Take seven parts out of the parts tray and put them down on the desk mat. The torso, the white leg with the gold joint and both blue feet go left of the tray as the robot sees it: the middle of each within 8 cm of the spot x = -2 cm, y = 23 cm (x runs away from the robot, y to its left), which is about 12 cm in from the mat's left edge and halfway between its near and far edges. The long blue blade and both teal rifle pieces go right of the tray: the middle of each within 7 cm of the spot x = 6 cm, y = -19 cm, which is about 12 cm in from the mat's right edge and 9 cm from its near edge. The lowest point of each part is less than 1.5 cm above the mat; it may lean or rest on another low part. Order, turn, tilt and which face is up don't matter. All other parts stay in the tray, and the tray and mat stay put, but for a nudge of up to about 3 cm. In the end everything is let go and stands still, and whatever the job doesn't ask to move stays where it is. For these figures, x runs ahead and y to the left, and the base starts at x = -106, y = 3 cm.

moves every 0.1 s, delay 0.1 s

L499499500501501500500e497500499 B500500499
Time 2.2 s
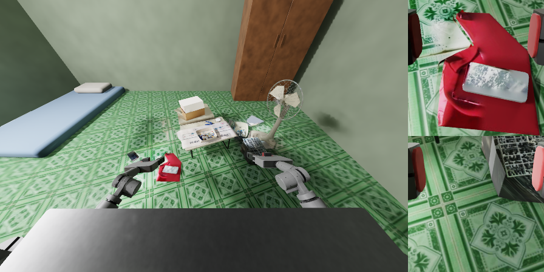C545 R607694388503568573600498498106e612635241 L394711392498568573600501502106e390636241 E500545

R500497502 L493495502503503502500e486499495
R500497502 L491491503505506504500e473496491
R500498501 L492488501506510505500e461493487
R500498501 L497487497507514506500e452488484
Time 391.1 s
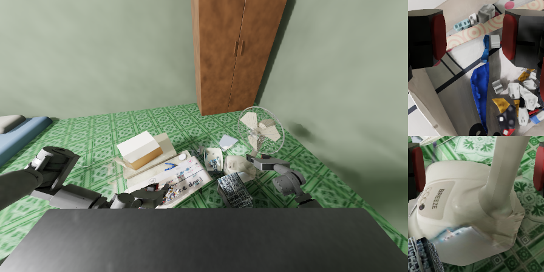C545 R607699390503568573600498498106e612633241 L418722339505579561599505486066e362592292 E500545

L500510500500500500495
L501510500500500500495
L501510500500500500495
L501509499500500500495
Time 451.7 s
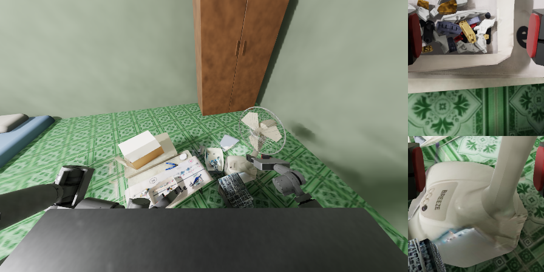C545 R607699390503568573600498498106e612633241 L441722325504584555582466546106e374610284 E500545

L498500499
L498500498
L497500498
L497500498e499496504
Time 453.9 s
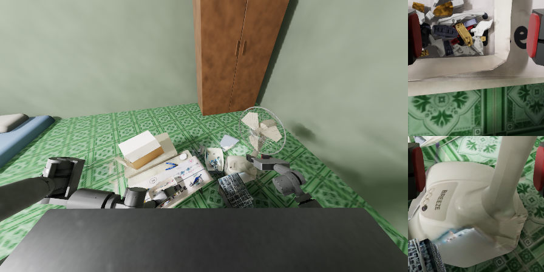C545 R607699390503568573600498498106e612633241 L441722327508587549582466546106e370603289 E500545

L498501499
L497500498
L497500498
L497500498
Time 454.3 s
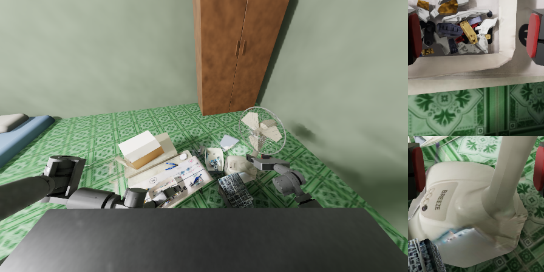C545 R607699390503568573600498498106e612633241 L441723326508587548582466546106e370602289 E500545

L497500498
L497500498
L497501498
L497501499
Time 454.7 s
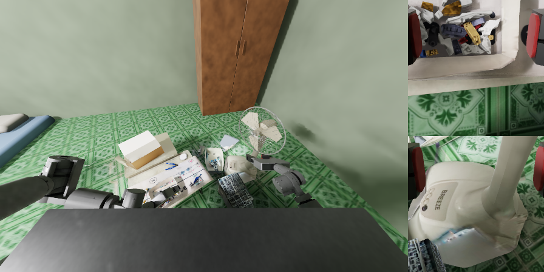C545 R607699390503568573600498498106e612633241 L440722326508587549582466546106e369602289 E500545

L497500498e499495504
L497500498e500495504
L497500499
L497500498
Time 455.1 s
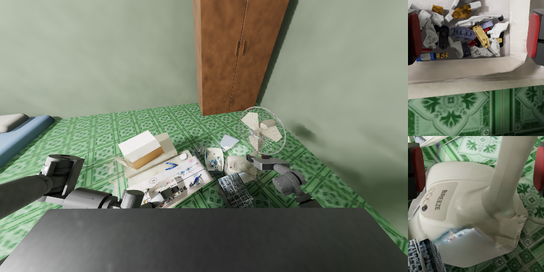C545 R607699390503568573600498498106e612633241 L438723325508587549582467546106e368601289 E500545

L497500498
L498500499
hold
hold
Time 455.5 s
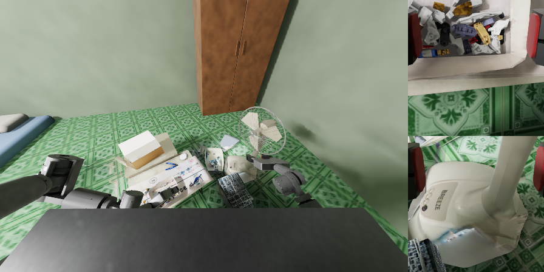C545 R607699390503568573600498498106e612633241 L437723324508587548582466546106e368601290 E500545

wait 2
L504498503
L507497505
L508497505
L507499505
L507501504
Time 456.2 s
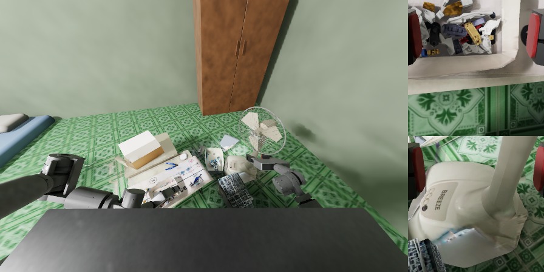C545 R607699390503568573600498498106e612633241 L440722326509587549582466546106e369601290 E500545

L506501504
L506500504
L503500502
L501502501
